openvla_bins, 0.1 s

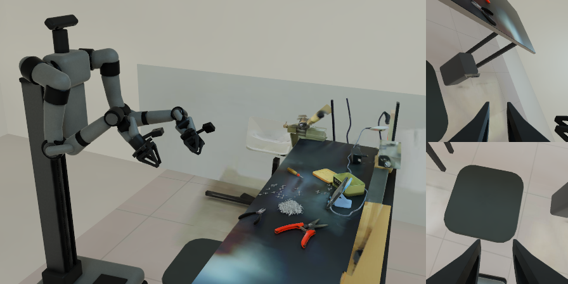R -215 81 1839, 66 73 18, -13 34 -93, 31. L -65 38 1980, 27 55 -79, -51 -61 -60, 17. Base. Camera 816, 0 -94 -34

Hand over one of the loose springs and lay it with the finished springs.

128 128 128 128 128 128 87 128 128 128 128 128 128 51 132 129 128
